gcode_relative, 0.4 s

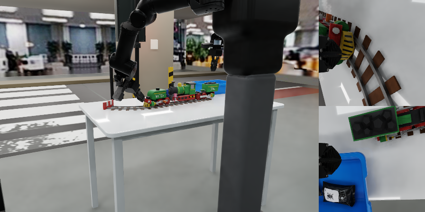R 645 -360 201, 19 -2 -98, 98 -10 20, 0. L 540 268 53, 32 -63 -71, 89 45 0, 0. Camera -729 828 344, 86 -46 -23, -47 -88 0

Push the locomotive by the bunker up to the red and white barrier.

T1 G91 G1 X-1.2 Y-49.8 Z-18.7 A9.5 B-4.5 C-6.7 S0.0
